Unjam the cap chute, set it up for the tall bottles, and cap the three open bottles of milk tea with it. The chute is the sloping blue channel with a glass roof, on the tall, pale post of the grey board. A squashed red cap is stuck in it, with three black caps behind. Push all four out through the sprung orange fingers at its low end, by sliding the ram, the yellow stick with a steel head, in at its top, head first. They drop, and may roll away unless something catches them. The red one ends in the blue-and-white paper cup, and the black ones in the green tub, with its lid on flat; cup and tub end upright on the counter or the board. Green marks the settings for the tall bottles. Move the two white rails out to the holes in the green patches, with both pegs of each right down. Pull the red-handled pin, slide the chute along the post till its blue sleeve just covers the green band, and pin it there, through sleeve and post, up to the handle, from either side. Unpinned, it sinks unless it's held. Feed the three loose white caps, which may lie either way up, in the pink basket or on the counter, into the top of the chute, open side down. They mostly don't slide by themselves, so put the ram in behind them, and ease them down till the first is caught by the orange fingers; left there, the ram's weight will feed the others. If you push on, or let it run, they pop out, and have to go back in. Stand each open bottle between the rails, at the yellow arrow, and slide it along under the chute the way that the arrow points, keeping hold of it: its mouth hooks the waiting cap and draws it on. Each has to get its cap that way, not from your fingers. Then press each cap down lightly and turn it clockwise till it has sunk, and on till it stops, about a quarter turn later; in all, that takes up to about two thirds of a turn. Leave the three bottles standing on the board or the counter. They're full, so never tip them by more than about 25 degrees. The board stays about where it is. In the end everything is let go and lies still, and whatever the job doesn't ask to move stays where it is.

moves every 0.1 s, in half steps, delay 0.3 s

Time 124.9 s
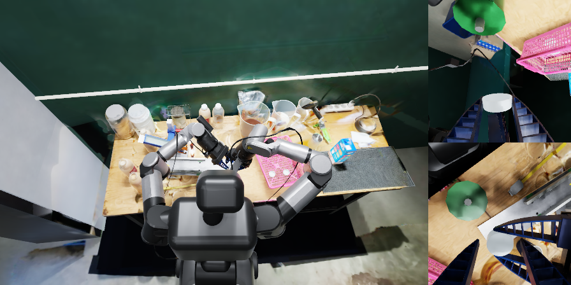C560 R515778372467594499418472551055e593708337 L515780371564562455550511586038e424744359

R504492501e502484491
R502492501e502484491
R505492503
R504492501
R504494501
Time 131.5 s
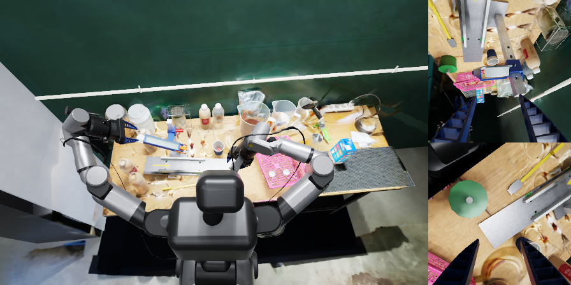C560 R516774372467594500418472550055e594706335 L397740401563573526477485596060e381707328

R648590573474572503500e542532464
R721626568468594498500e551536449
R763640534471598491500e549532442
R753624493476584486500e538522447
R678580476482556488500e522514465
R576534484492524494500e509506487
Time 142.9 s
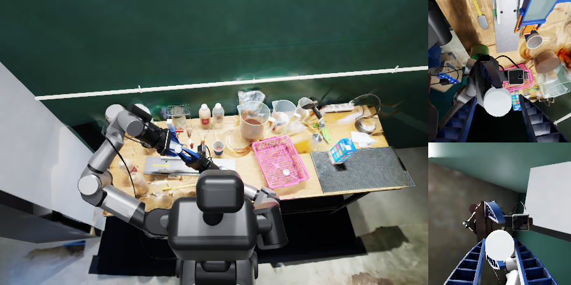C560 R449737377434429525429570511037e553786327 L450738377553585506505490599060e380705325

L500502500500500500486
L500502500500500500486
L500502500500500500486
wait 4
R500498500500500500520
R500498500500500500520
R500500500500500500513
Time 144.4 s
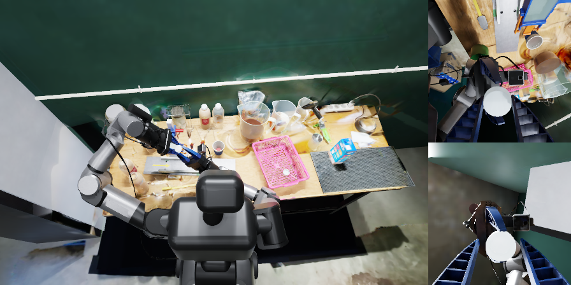C560 R449737377434429525429570511055e553786327 L450739377552585506505490599038e380705325

R502502499 L496490499
L496488499
R504502499 L496490499
R504502499 L496490499
R504502499 L496490501
R502502499 L498490501
R501502498e504494509 L498490499
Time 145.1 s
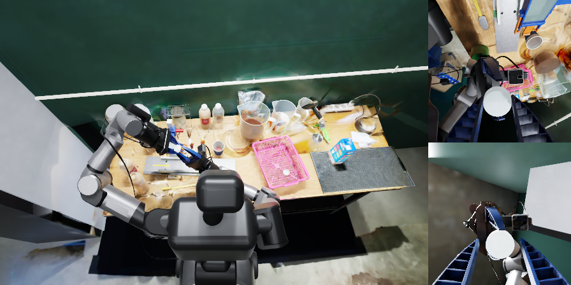C560 R450737378434429525430570511055e554786327 L449737377552585506505490599038e380705325

R501504498e506494509 L498490499
R499502496 L498492499
R501500498 L499492498
L498492499
R501502498 L498490501
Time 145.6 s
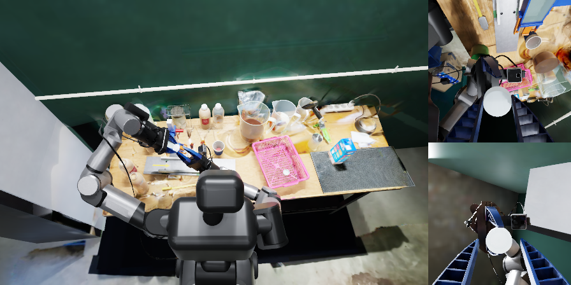C560 R450738377434429525429570511055e555786328 L448736377552585506504490599038e380705325

L498490501
R502502499 L498490499
L499494498
L502496499
hold
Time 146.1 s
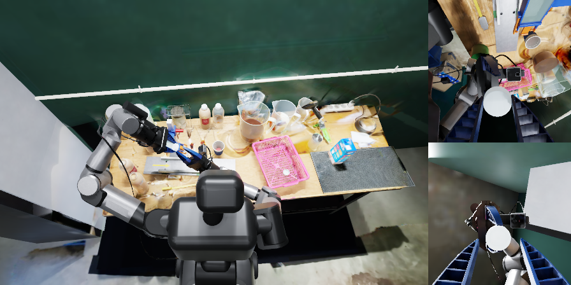C560 R450738377434429525429570511055e555785328 L447734377552585506504490599038e380704325

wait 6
L496500501e500500500
L488502503500498500490e497504497
L477504508499494498490e491508490
L462508514499488498490e485510483
L450512515501484498490e481512476
L438514516501482498490e477514469
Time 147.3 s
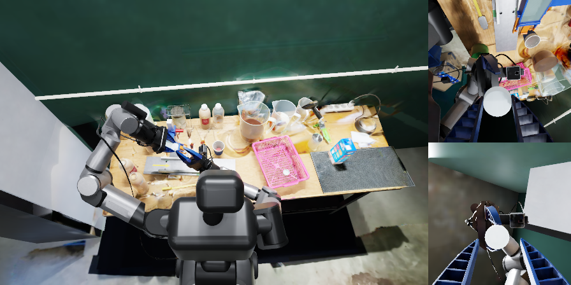C560 R451738377434429525429570511055e555785328 L446733378553585507504490599038e379705324

L426516518501480498490e478512464
L415518516502478499490e479510458
L404518513503474503490e479506454
L395518509502472508490e482500449
L387516503503472510490e488492447
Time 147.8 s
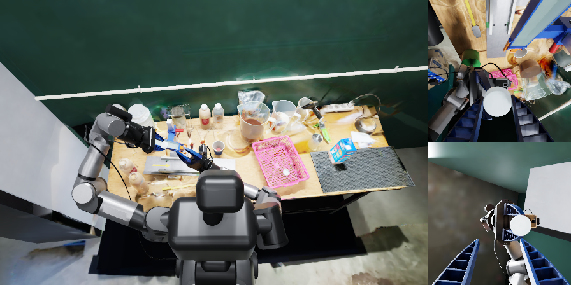C560 R451738377434429525429570511055e555785328 L431736381553583516489488599038e375707317

L383512496502472514490e491486444
L379506487501470520490e498478445
L381498482502472524490e505468447
L384490477501476529490e514454451
L383486473497476536490e524442458
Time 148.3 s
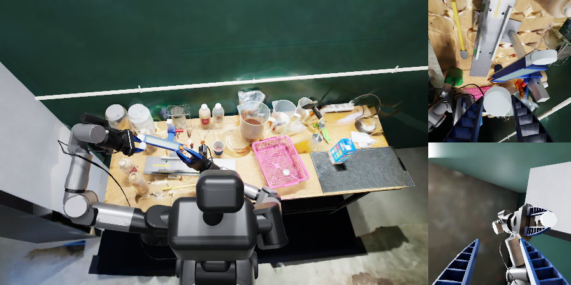C560 R451738377434429525429570511055e555785328 L403739382540587530467483593038e372705304

L394480474494480539490e532438473
L412472480492486541490e538438486
L427466484491490544490e545436498
L444462492489496544490e551438511
L460462504485500545490e555442529
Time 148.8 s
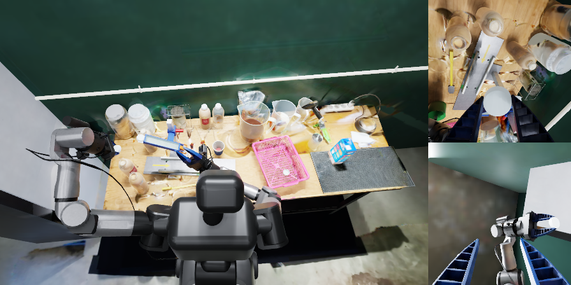C560 R451738377434429525429570511055e555785328 L376734377507593535456472585038e377693294

L475468517483504544490e559446542
L493476527480510542490e559454553
L505486536478514541490e560466563
L519498547477516537490e558476570
L528512552476518533490e557486576
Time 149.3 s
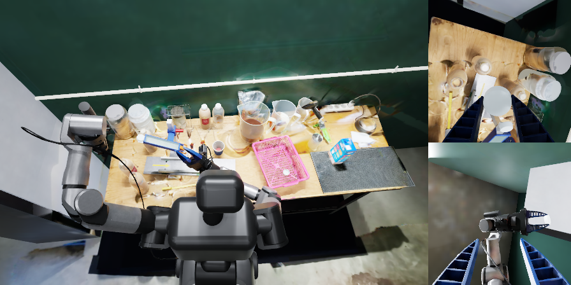C560 R451738377434429525429570511055e555785328 L365724378470592525469466589038e390679299

L535526555475522529490e553496577
L539538554474522526490e551504575
L542546551475522521490e546512573
L543554546475522517490e541518568
L542558541477520514490e535522561
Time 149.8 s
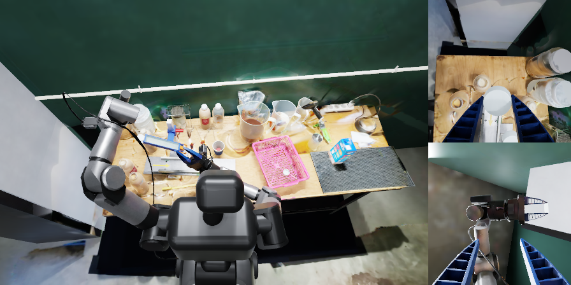C560 R451738377434429525429570511055e555785328 L371725390446583514494479598038e404674316

L538556533480518511490e531524554
L534552526482514509490e524524545
L526544520485512506490e520522536
L520536513488510503490e513516526
L510520508494504502490e508510514
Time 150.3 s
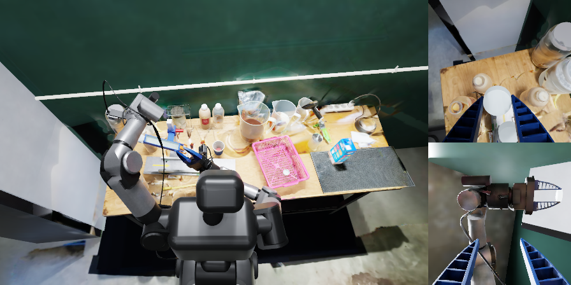C560 R451738377434429525429570511055e555785328 L382738401438578509513498599038e413678331

L503508503e504504507
hold
hold
hold
hold
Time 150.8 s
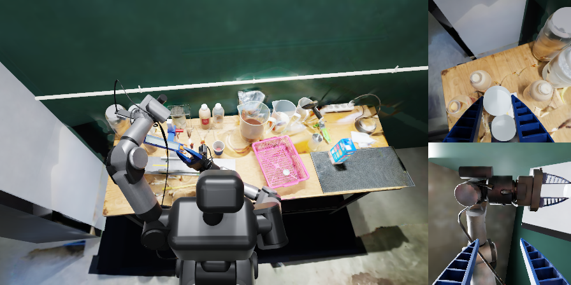C560 R451738377434429525429570511055e555785328 L386743403437577508518505598038e416681336

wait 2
L508510500
L516518498
L520522499
L522520498
L524516498
L527514499e496510509
L525514500e494512510
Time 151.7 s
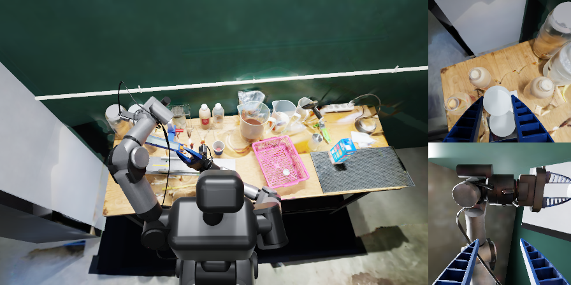C560 R451738377434429525429570511055e555785328 L389747403436577507518505598038e417681337

L522516498
L518512497
L516510500
L508506500500500500518
L502502499500500500518
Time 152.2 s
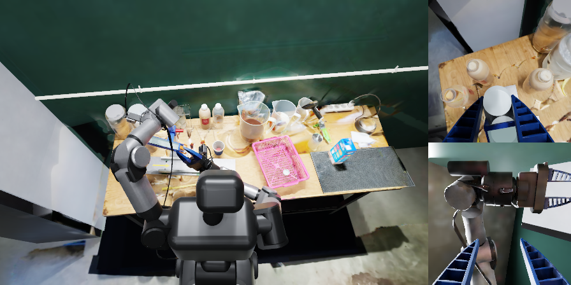C560 R451738377434429525429570511055e555785328 L395750403437577507518505598038e418683338

L500502500500500500513
hold
hold
hold
hold
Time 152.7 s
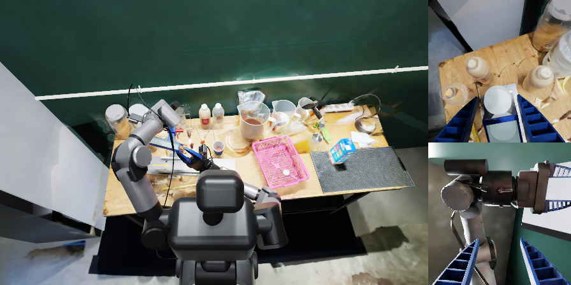C560 R451738377434429525429570511055e555785328 L396751403436577507518506598054e419683339

L517468493500500500506
L531436486500500500506
L526448495e505488488
L510482499
hold
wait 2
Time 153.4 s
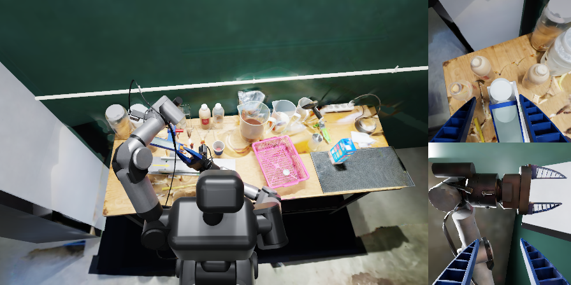C560 R451738377434429525429570511055e555785328 L401743401436577508518506598060e421681337

R501504498504500499500e503498503
R506516492516502490500e519492508
R513534486529506478500e539480515
R525552485543510468500e558470522
R534572481555510458500e571456525
R550592485565508450500e581442526
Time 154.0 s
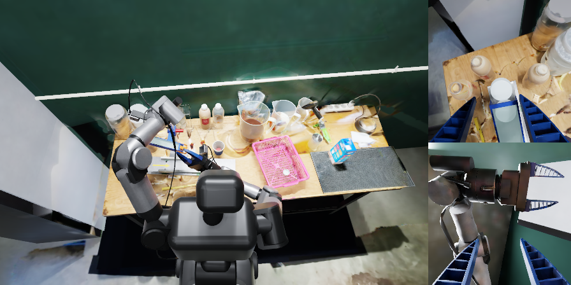C560 R451741376430431520433573517055e558784329 L401743401436577507518506598060e420681337

R568610490571506442500e589430524
R594624504574504437500e591416517
R624632515573498431500e589406509
R656634527571496425500e587396500
R688622539567494424500e582390489
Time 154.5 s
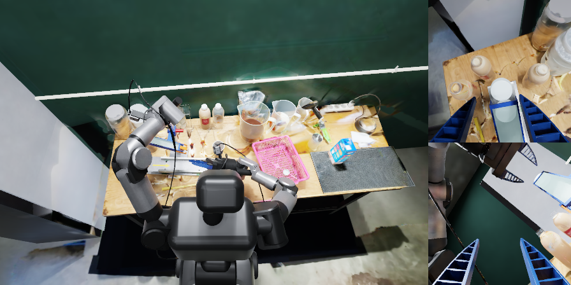C560 R464765371407464494469570564055e577770334 L400743401436577507518506598060e420681337

R715604545558492423500e571390479
R734580548550494423500e562392467
R741550542541496427500e551398460
R734524531532498434500e540410456
R712502520526500441500e530422457
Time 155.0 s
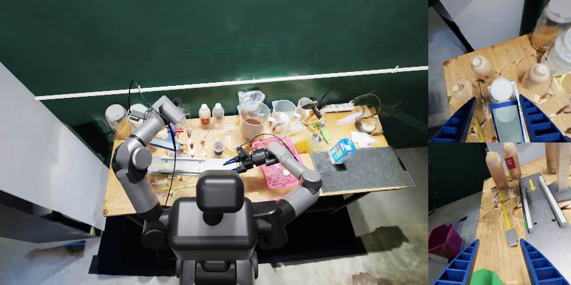C560 R511798378409539487499530595055e598744332 L400743401436577507518506598060e420681337

R679488511518500452500e521438461
R631484503510500466500e513456472
R575486503506502482500e506476484
R528492503502500493500e502490493
R504496501
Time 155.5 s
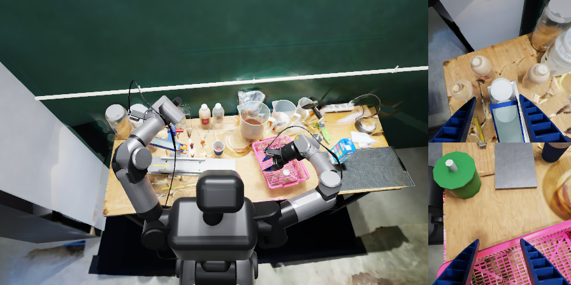C560 R565803383443582499506505600055e607724322 L400743401436577507518506598060e420681337

R499498502
hold
hold
R516518506502498493500e499506504
R562562517506492478500e494522516
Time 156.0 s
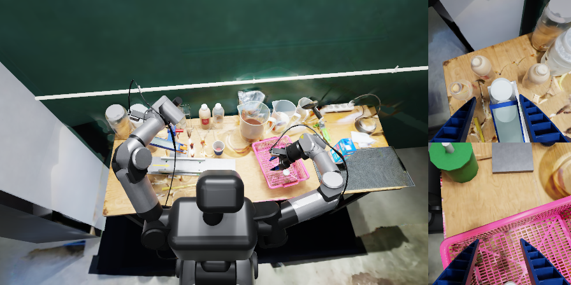C560 R572802383448585501507503600055e607722321 L400743401436577507518506598060e420681337

R611604520509484463500e489540528
R636620512505478455500e482550534
R629606501499478459500e482548532
R586568496497486472500e485534523
R532528498499494490500e494514508
R502506501
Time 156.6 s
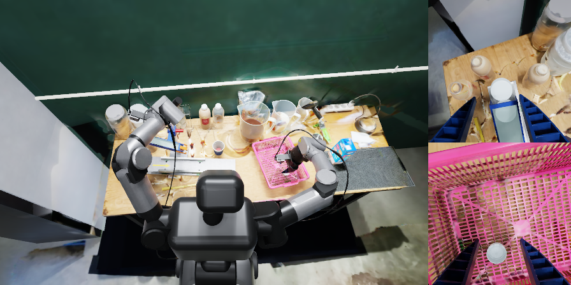C560 R597822386474597500492498600055e605729325 L400743401436577507518506598060e420681337

hold
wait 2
R500516500e497508503
R499544498e492526508
R499554496e490530509
R499530496e493518506
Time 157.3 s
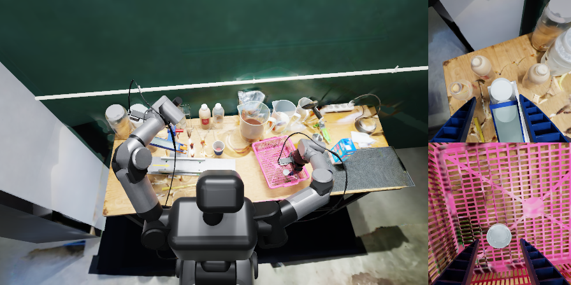C560 R604829386483598499488499599055e603733328 L400743401436577507518506598060e420681337

R499508498
hold
hold
hold
hold
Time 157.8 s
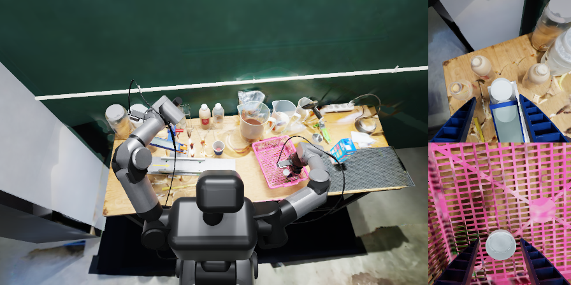C560 R604836385482598498488499599055e602737329 L400743401436577507518506598060e420681337

R499500502500502500467
R499500502500500500467
R498500501500500500480
R500500500500500500486
R500498500500500500486
R500500500500500500486
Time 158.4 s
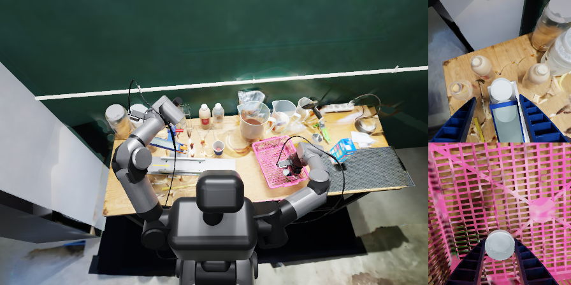C560 R604836385482598499488499599037e602736329 L400743401436577507518506598060e420681337

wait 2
R500460500
R500420500
R502398506
R500398506
R500398506
R500398506
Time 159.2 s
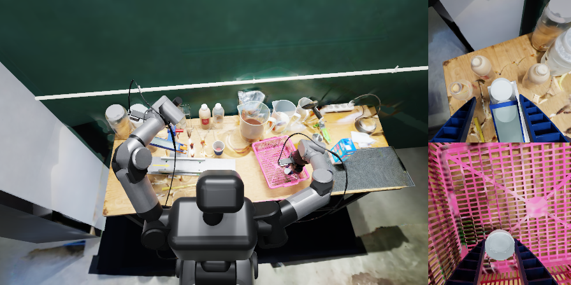C560 R604826385483598498489500599037e604731327 L400743401436577507518506598060e420681337

R498440507
R497480505
hold
hold
hold
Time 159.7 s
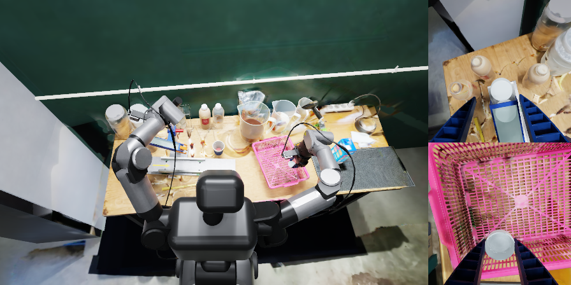C560 R604806386483598499488499599037e605722324 L400743401436577507518506598060e420681337

hold
R464498514500500508490e496506509
R365492544502502532490e485522529
R239470571502504562490e471544553
R155426564495504584490e454560568
R280444529496500555490e470540541
R282412504487496559490e461544541
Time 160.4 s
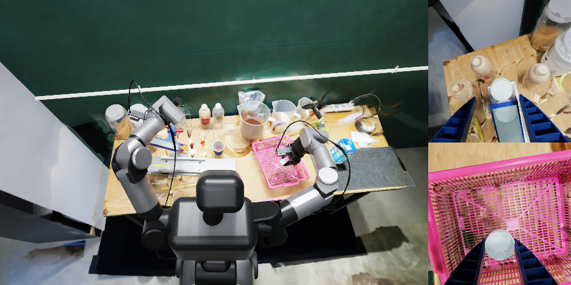C560 R585804391466594500492497600037e603725328 L400743401436577507518506598060e420681337

R222346482471496584490e440560555
R307384483482490558490e454542539
R366384471480490549490e460536529
R361354460470490558490e454540529
R395380462479488545490e461532523
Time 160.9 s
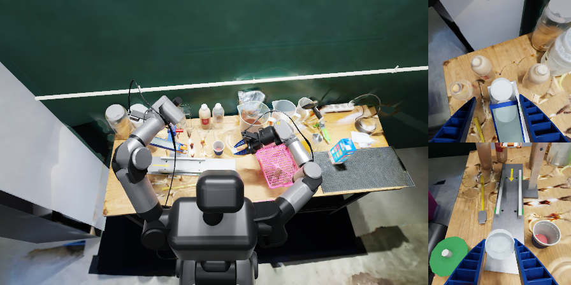C560 R517778395417554489492506599037e592738341 L400743401436577507518506598060e420681337

R465454484492496517490e486514508
R493492498
hold
hold
hold
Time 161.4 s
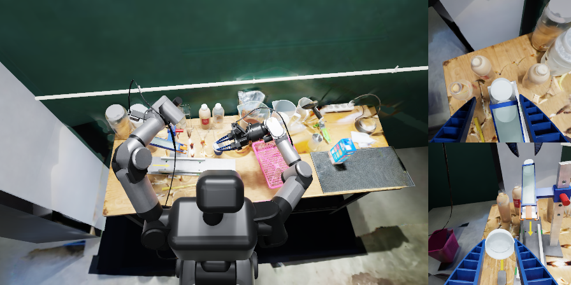C560 R494755389405523478482518597037e584744345 L400743401436577507518506598060e420681337

R488494495497498505490e493506504
R458476482486494518490e479522508
R420452465472490534490e458542513
R397432453456484547490e440560514
R393410446444480556490e423570512
R400396452435478559490e410574505
R415392460430474558490e404572496
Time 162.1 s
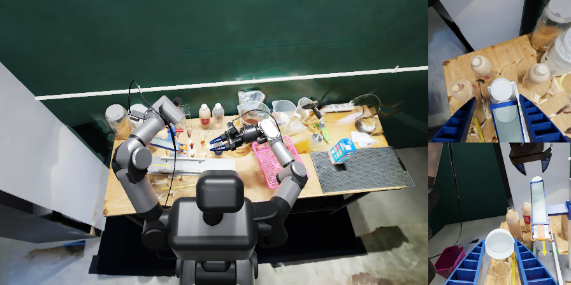C560 R483747384404502471473528592037e578750347 L400743401436577507518506598060e420681337

R433394474430472556490e400566489
R454408489432472549490e404556482
R469428500440474541490e418544478
R478448504456478530490e435530480
R486472502474486519490e458516488
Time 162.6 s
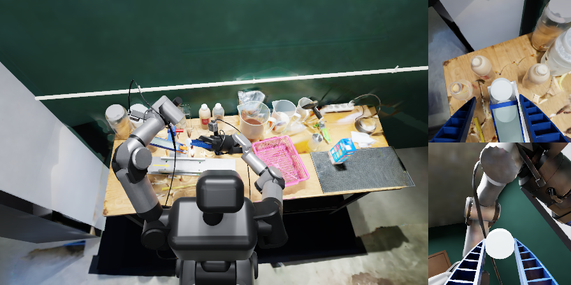C560 R462719375428437473434551556037e556767347 L400743401436577507518506598060e420681337

R497488503489496507490e484506494
hold
hold
hold
hold
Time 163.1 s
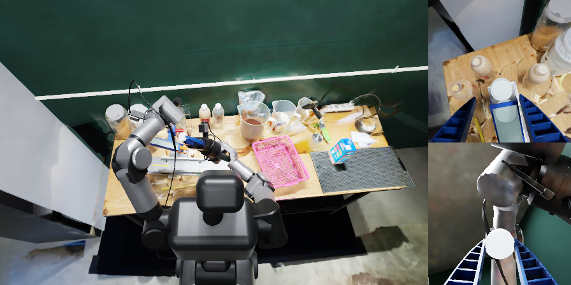C560 R458709376444418485419549532037e544773343 L400743401436577507518506598060e420681337

L514494498504500491500e494494491
L553474490514496467500e473480468
L606440478527496439500e448468437
L649398461534500419500e429466411
L671360436536508408500e417476398
L668332408535518406500e413494397
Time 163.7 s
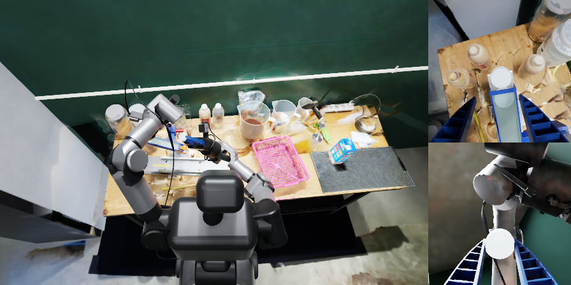C560 R458709376444418485419549532037e544773343 L408740399450586511516496599060e416679332

L642330388529524416500e420510407
L603358388522524436500e438518431
L558410421515516463500e462514458
L520464466507506486500e485506483
L504492493
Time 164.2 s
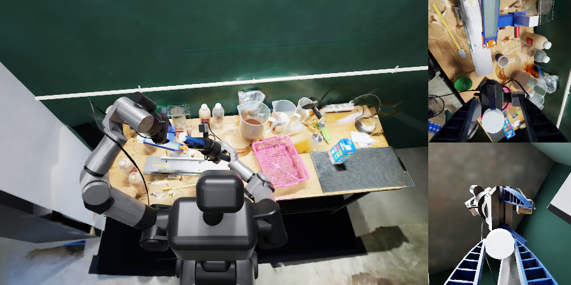C560 R458709376444418485419549532037e544773343 L447704377526590536508461592060e397676310

hold
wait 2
L509516510e499502504
L527556532e495508512
L537590544e492512519
L529582530e494510516
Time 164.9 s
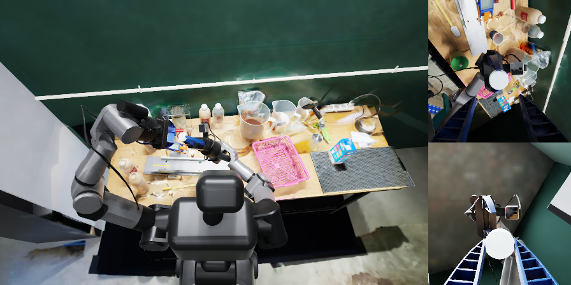C560 R458709376444418485419549532037e544773343 L453697371538584539508455589060e392678306

L511542511e496506507
L501512502
hold
hold
hold
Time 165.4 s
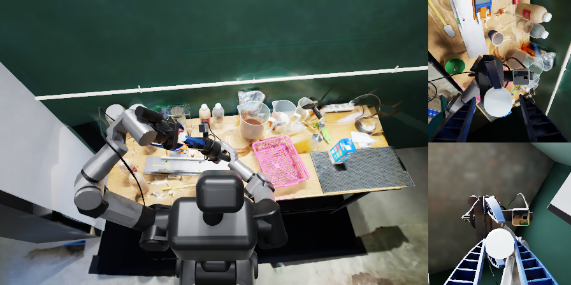C560 R458709376444418485419549532037e544773343 L459711377538584539508456589060e391679308

L499500502500502500463
L499500502500502500463
L500500500500500500477
L500500500500500500486
L500500500500500500486
L500500500500500500486
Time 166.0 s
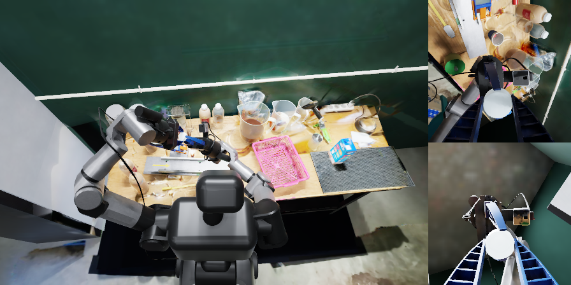C560 R458709376444418485419549532037e544773343 L459711377538584538508456589038e391680309

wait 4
R500500500501500502520
R500500500501500502520
R498500501500500500514
hold
hold
hold
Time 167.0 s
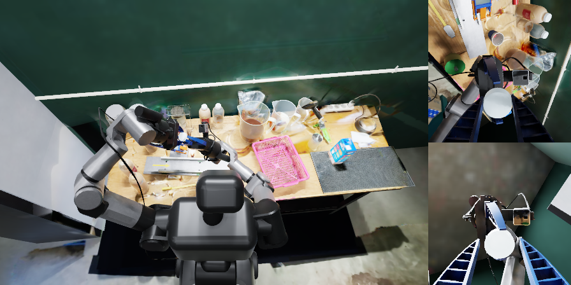C560 R458710376445418485419549532054e544773343 L459711377538584538508456589038e391680309

hold
R500500500 L499496498
R502502501 L497492497
R502504501 L497490495
R502504501 L498490494
R502504501e510490508 L498490494
R502504501e513488509 L497492497
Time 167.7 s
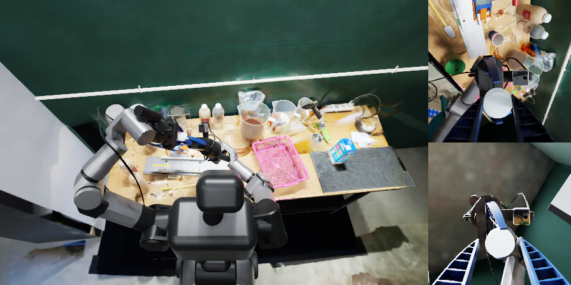C560 R458710376445418485419549532055e544773343 L458710377537584538508456589038e391680309

R499506498 L499492496
L499492496
L499492496
R502502501 L499492496
R502504501 L499492496
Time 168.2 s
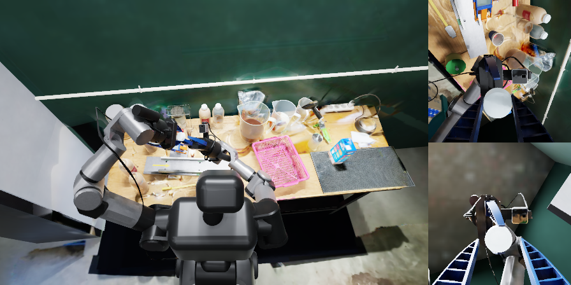C560 R459710376445418485419549532055e546772344 L457709376537584538508456589038e391679308

R502504501e508490508 L499492496
Re511488510 L498492494
R499504498 L498490494
L499490496
L499494498
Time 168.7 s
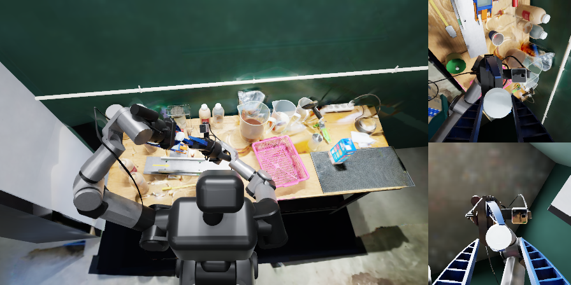C560 R459711377445418485419548532055e546771345 L457707376537584538508456589038e391679308

L501496498
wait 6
L452520523499496519490e510494506
L358548556494486555490e529482515
L332548555489480561490e533480516
L411524524491486529490e519490509
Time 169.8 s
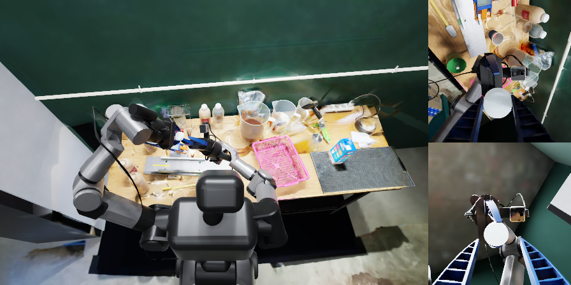C560 R459711376445418485419549532055e547771345 L455706376535585539509456589038e392679308

L481508505498494507490
hold
hold
hold
hold
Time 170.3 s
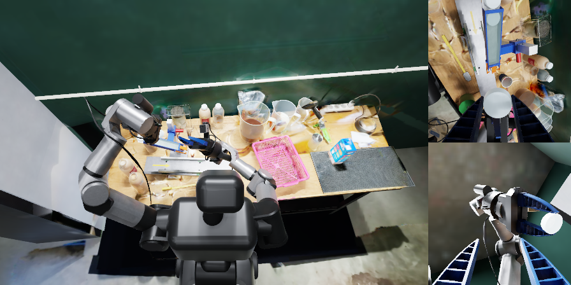C560 R459711376445418485419549532055e547771345 L432713383505593536513463592038e397676310

hold
L482518517496498507490e509498512
L432562555487490530490e532494541
L369614584476484558490e557498576
L324640584467484577490e572510601
L310628563462490583490e574528607
L336594537464498574490e564538593
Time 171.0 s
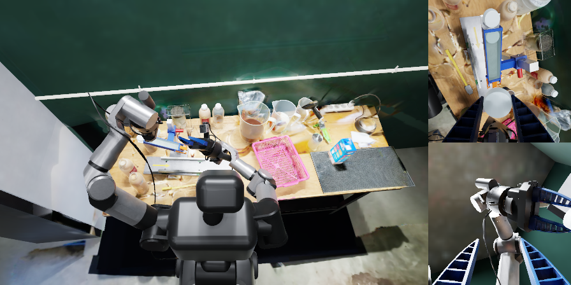C560 R459711376445418485419549532055e547771345 L422721391489594532515470594038e401676315

L397554517473500548490e541532562
L458522505489500520490e515516527
L490506501
hold
hold
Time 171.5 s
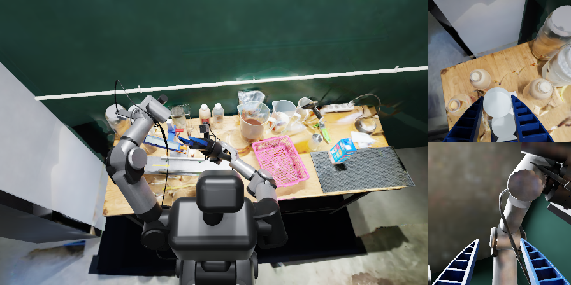C560 R459711376445418485419549532055e547771345 L386744403437577508518505598038e416681336

hold
L506510498
L516518498
L518522499
L522520498
L526518497
